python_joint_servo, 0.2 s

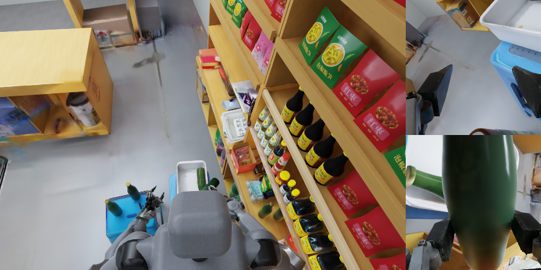R joints -66 57 -4 100 -66 -4 -24, 445 -68 116, 65 42 -63, 53 34 77, 60. L joints 78 -50 -4 -88 10 -12 -12, 446 247 115, 89 -29 -35, -45 -66 -59, 67. Camera -122 7 1573, 56 -3 -82, -3 -100 2
right.servo_j([-1.153, 1.001, -0.074, 1.737, -1.146, -0.063, -0.426])
right.gripper.move(0.060)
left.servo_j([1.362, -0.866, -0.072, -1.531, 0.180, -0.201, -0.207])
left.gripper.move(0.067)

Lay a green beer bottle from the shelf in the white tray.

right.servo_j([-1.007, 1.031, -0.151, 1.711, -1.233, -0.014, -0.557])
right.gripper.move(0.042)
left.servo_j([1.426, -0.895, -0.115, -1.520, 0.095, -0.244, -0.259])
